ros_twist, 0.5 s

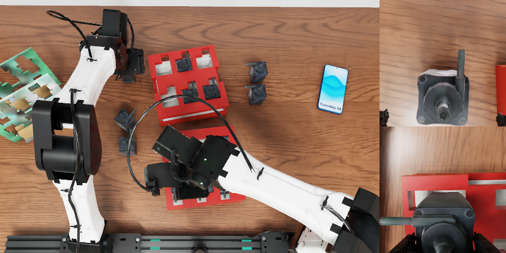R 146 46 144, -4 26 -97, 99 11 -2, 41. L 492 215 87, 36 3 -93, 8 -100 0, 75. Camera 31 31 903, 32 0 -95, -1 -100 0

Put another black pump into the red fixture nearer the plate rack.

right_twist: {linear: {x: 0.000, y: 0.001, z: -0.004}, angular: {x: -0.01, y: 0.01, z: -0.01}}
right_gripper: {position: 0.000}
left_twist: {linear: {x: 0.006, y: -0.002, z: -0.005}, angular: {x: 0.00, y: -0.01, z: 0.00}}
left_gripper: {position: 0.075}
